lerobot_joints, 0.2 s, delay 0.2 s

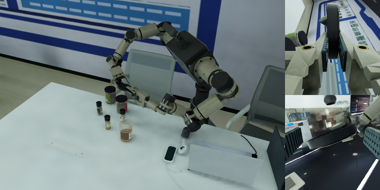R joints 24 88 127 40 51 65 61, 504 18 285, -3 99 -14, -98 0 20, 74. L joints 8 101 74 85 116 89 -27, 491 89 293, 34 -94 0, -18 -7 98, 12. Camera 927 1531 1276, -29 -77 -56, -94 35 0
{"right_j1.pos": 24.2, "right_j2.pos": 88.4, "right_j3.pos": 127.4, "right_j4.pos": 39.5, "right_j5.pos": 50.8, "right_j6.pos": 64.7, "right_j7.pos": 61.2, "right_grip.pos": 98, "left_j1.pos": 7.7, "left_j2.pos": 101.2, "left_j3.pos": 73.7, "left_j4.pos": 85.0, "left_j5.pos": 115.7, "left_j6.pos": 89.1, "left_j7.pos": -26.6, "left_grip.pos": 16}

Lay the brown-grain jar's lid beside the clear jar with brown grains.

{"right_j1.pos": 28.2, "right_j2.pos": 85.7, "right_j3.pos": 126.9, "right_j4.pos": 50.5, "right_j5.pos": 55.5, "right_j6.pos": 59.2, "right_j7.pos": 68.8, "right_grip.pos": 100, "left_j1.pos": 7.9, "left_j2.pos": 99.5, "left_j3.pos": 76.0, "left_j4.pos": 85.1, "left_j5.pos": 113.9, "left_j6.pos": 87.5, "left_j7.pos": -14.5, "left_grip.pos": 0}
